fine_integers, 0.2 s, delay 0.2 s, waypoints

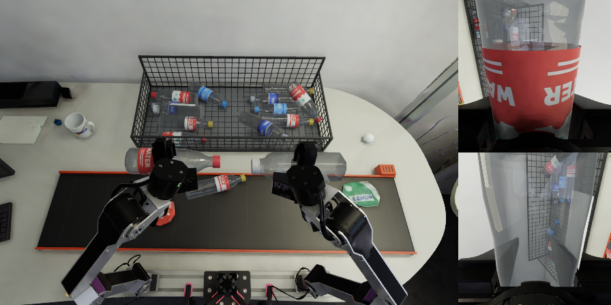R 293 -169 459, 89 1 -46, -46 -1 -89, 47. L 295 143 465, 88 0 -47, 47 0 88, 51. Camera 2 2 1048, 45 0 -90, 1 -100 1
29260,-16930,45890,-15550,15407,-9444,4699,29477,14289,46461,15676,15579,9323,5056

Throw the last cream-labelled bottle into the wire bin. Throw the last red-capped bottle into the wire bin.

30915,-16205,44830,-17384,17174,-7576,155,30994,13703,45616,16938,16915,8021,868
